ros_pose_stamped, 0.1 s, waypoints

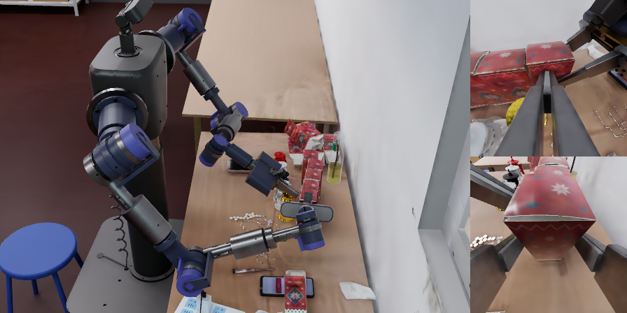R 539 -119 105, 5 81 -58, 100 -7 0, 59. L 494 -84 136, 84 -18 -51, -21 -98 0, 0. Camera 448 -1558 1290, -9 82 -56, 99 11 0
right_pose: {position: {x: 0.5387, y: -0.1189, z: 0.1050}, orientation: {x: -0.651, y: -0.607, z: -0.332, w: 0.312}}
right_gripper: {position: 0.0592}
left_pose: {position: {x: 0.4936, y: -0.0842, z: 0.1363}, orientation: {x: 0.863, y: -0.092, z: 0.494, w: 0.052}}
left_gripper: {position: 0.0000}

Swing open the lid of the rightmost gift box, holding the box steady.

right_pose: {position: {x: 0.5363, y: -0.1170, z: 0.1032}, orientation: {x: -0.647, y: -0.610, z: -0.334, w: 0.313}}
right_gripper: {position: 0.0479}
left_pose: {position: {x: 0.4976, y: -0.0838, z: 0.1463}, orientation: {x: 0.861, y: -0.094, z: 0.497, w: 0.056}}
